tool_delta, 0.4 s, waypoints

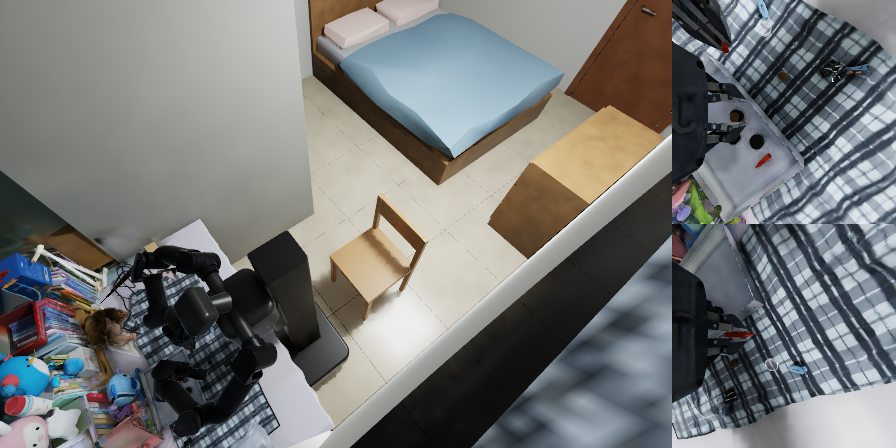R -716 1776 345, 8 97 -22, 99 -6 12, 10. L -711 1777 218, -11 99 1, -17 -1 -99, 33. Camera 1846, 0 86 51, 100 0 0

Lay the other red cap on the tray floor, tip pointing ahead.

R498467497500499453490 L543469495501505531501
